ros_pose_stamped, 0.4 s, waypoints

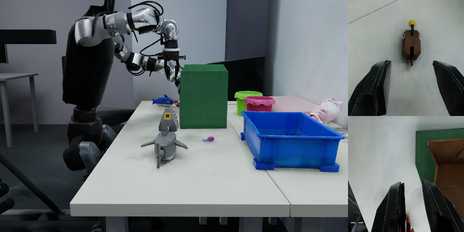R 273 -3 181, 3 0 -100, 100 2 3, 21. L 372 205 52, 60 -37 -71, -52 -85 1, 48. Camera 307 -1138 272, -2 98 -20, 100 2 0
right_pose: {position: {x: 0.2725, y: -0.0026, z: 0.1805}, orientation: {x: 0.701, y: 0.713, z: 0.009, w: 0.010}}
right_gripper: {position: 0.0210}
left_pose: {position: {x: 0.3717, y: 0.2054, z: 0.0516}, orientation: {x: 0.891, y: -0.248, z: 0.365, w: 0.105}}
left_gripper: {position: 0.0476}

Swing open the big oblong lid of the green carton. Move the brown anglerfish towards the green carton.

right_pose: {position: {x: 0.2678, y: -0.0054, z: 0.1896}, orientation: {x: 0.716, y: 0.676, z: 0.166, w: -0.051}}
right_gripper: {position: 0.0215}
left_pose: {position: {x: 0.3739, y: 0.2063, z: 0.0532}, orientation: {x: 0.890, y: -0.251, z: 0.366, w: 0.104}}
left_gripper: {position: 0.0477}
